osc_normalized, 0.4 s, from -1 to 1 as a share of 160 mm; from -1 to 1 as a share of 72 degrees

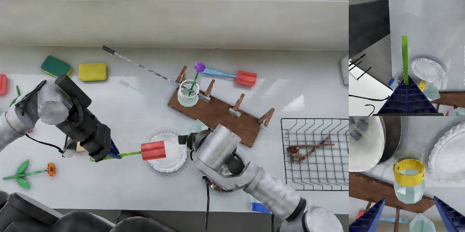R 397 1 97, 22 12 -97, -48 88 0, 94. L 207 206 165, -19 -54 -82, 71 51 -50, 0. Camera 196 3 1002, 24 12 -96, 45 -89 0

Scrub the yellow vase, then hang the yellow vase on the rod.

[0.021, 0.018, -0.056, 0.002, 0.001, 0.003, -0.83, 0.000, 0.000, 0.000, 0.000, 0.000, 0.000, 1.00]
